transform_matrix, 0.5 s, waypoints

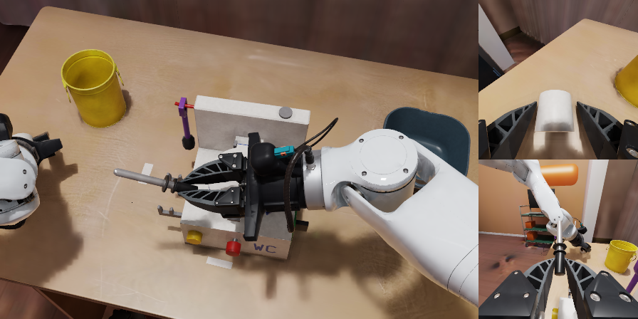R 379 81 204, -19 96 -23, 98 19 0, 15. L 469 438 25, 56 43 -71, 61 -79 0, 62. Camera 93 -59 809, 49 12 -86, 24 -97 0
right matrix: -0.044 0.981 -0.188 0.379 0.222 0.193 0.956 0.081 0.974 0.001 -0.227 0.204; gripper: 0.015
left matrix: 0.558 0.613 0.559 0.469 0.435 -0.790 0.432 0.438 0.707 0.003 -0.707 0.025; gripper: 0.062

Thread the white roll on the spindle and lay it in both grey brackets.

right matrix: -0.044 0.982 -0.186 0.380 0.223 0.191 0.956 0.080 0.974 0.000 -0.227 0.203; gripper: 0.000
left matrix: 0.567 0.606 0.558 0.469 0.434 -0.795 0.423 0.438 0.700 0.002 -0.714 0.025; gripper: 0.043
